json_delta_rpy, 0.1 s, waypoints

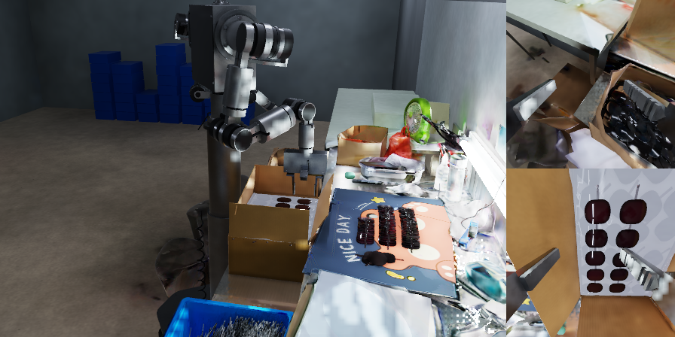R 179 -426 270, 1 0 -100, -84 55 -1, 68. L 510 431 291, 75 1 -67, -1 -100 -3, 78. Base. Camera -554 -1801 923, 34 87 -34, 93 -36 0

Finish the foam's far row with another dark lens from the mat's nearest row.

{"right": {"position": {"x": 102.1, "y": -26.0, "z": 22.5}, "rotation": {"roll": 0.0, "pitch": 0.2, "yaw": 0.0}, "grip": 0.86}, "left": {"position": {"x": -0.6, "y": 0.7, "z": -0.3}, "rotation": {"roll": -0.1, "pitch": 0.1, "yaw": 0.2}}}
